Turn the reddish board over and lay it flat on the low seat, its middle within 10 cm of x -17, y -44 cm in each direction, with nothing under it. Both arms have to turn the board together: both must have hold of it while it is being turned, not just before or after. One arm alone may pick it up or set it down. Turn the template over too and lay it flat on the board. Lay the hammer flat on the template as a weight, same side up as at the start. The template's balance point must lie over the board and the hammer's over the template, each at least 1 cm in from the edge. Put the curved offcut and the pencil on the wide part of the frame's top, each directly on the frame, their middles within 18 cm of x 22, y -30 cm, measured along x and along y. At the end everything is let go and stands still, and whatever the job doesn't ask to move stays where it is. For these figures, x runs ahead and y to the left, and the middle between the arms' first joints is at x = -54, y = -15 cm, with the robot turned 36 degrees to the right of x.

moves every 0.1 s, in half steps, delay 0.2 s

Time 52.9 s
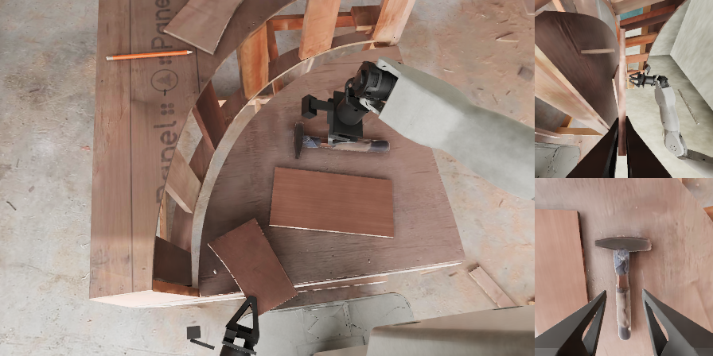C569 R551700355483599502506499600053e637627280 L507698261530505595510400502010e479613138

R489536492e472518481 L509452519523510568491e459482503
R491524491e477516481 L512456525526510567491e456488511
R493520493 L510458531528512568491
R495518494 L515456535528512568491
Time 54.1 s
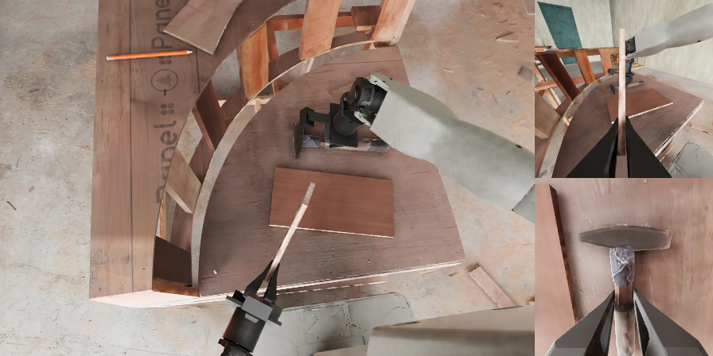C569 R551710354483599502505499600028e631631276 L515674275544510589589508455010e467608139

L526500550535512566491e504536537
L527510556536514564491e497542549
L531520561533518565491
L525526562534516563491
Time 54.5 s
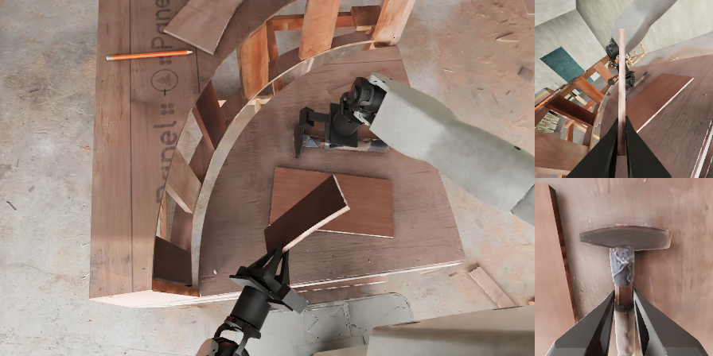C569 R551710354483599502506499600028e631632275 L520673283547513587568558455010e469614144

Re486510485 L525526562535516561491
Re485512482 L530526562535516561491
R495502497 L529524559534514560491
L526520560533514557491
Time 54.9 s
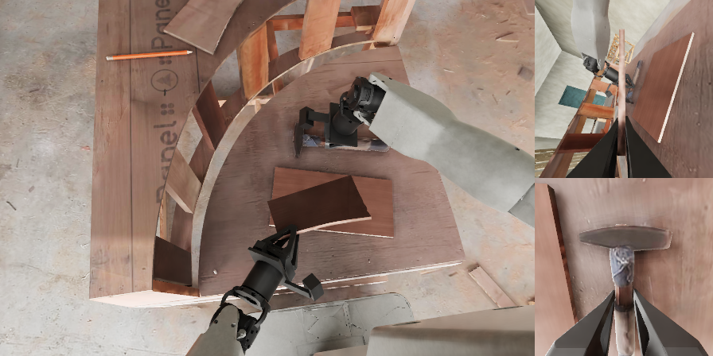C569 R551710354484599502506499600028e630632275 L526681293552518583524591465010e468622155

L520514548526512543491
L515508538520510531491
L507500522511504515491
L503496510505500503491
